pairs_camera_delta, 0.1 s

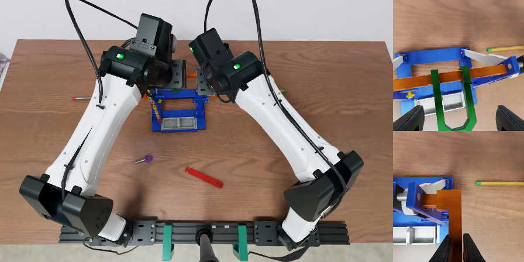R 49 -139 652, -4 -18 98, 100 -5 4, 10. L -64 -148 625, 23 -15 96, 97 1 -23, 60. Camera 796, 1 -34 -94

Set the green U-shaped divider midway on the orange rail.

R: position x=-13 y=+1 z=-1 rotation rx=+0.0 ry=-1.0 rz=-0.1 grip=-10 | L: position x=-4 y=+1 z=-7 rotation rx=+0.5 ry=-0.1 rz=-1.2 grip=+1
